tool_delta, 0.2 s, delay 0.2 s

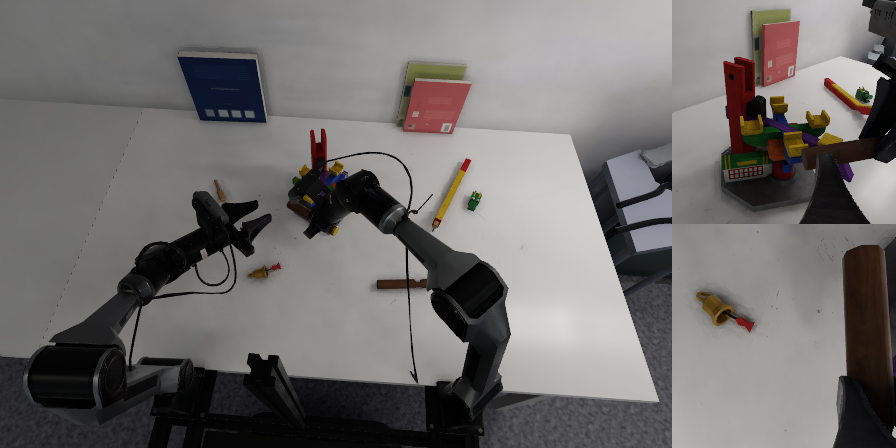R -25 771 469, -35 90 26, 59 0 81, 22. L -146 708 444, 74 18 64, 66 -4 -75, 40. Camera 948, 2 86 51, 100 -2 0

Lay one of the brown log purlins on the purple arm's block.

R532559516500508498478 L500500500500500500501
